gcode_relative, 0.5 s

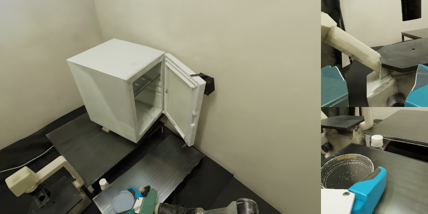R 375 -103 168, 91 34 -25, 35 -94 0, 112. L 509 233 210, 100 -9 3, -8 -98 -15, 143. Camera 34 5 1041, 50 -56 -66, -76 -65 -1

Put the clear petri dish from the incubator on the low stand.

T1 G91 G1 X0.4 Y0.0 Z0.3 A0.0 B0.0 C0.0 S72.9
